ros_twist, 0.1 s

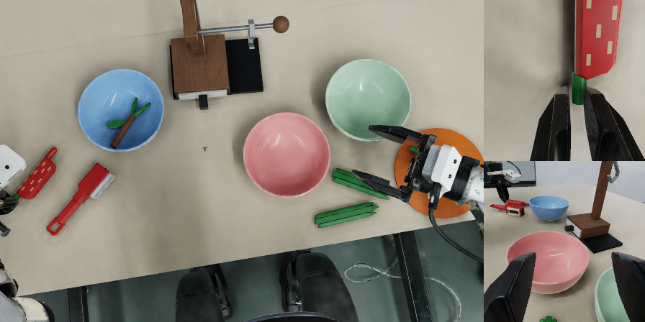R 266 -162 125, 47 88 -10, 88 -47 6, 59. L 277 377 14, 13 -12 -98, -68 -73 0, 9. Camera 146 27 816, 19 -2 -98, -12 -99 0

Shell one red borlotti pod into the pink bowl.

right_twist: {linear: {x: 0.000, y: 0.000, z: 0.000}, angular: {x: 0.00, y: 0.00, z: 0.00}}
right_gripper: {position: 0.060}
left_twist: {linear: {x: 0.001, y: 0.006, z: 0.106}, angular: {x: 0.00, y: 0.00, z: 0.00}}
left_gripper: {position: 0.000}
